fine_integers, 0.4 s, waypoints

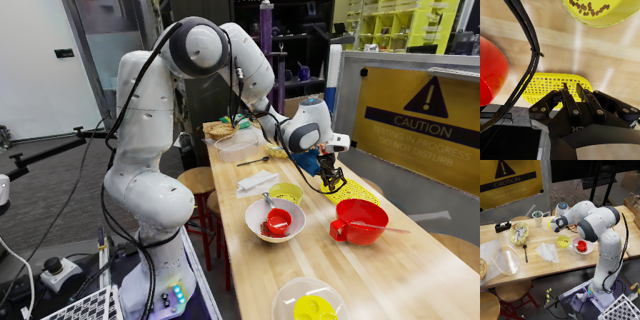R 609 3 37, 30 -6 -95, 14 99 -2, 28. Camera -4 -505 551, 39 79 -47, 88 -47 -6
60946,274,3696,1985,28238,-540,2755

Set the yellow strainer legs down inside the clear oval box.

61529,560,3717,2447,27922,-496,2833
